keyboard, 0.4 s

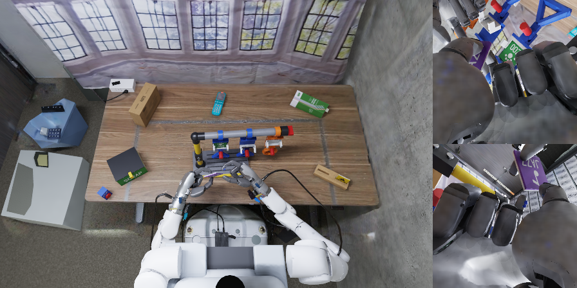R 10 1114 393, -95 -23 -19, 18 4 -98, 23, tips -51 -143 238, -48 -175 237, -21 -141 139, -5 -146 136, 10 -155 126. L -38 1139 388, 93 22 30, -29 -6 96, 3, tips -39 157 221, -42 169 221, -19 148 133, 3 148 132, 18 157 122. Camera 1387, -2 90 43, 100 2 0

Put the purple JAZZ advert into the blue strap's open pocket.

R> a14 r3 s3 z2 L> x3
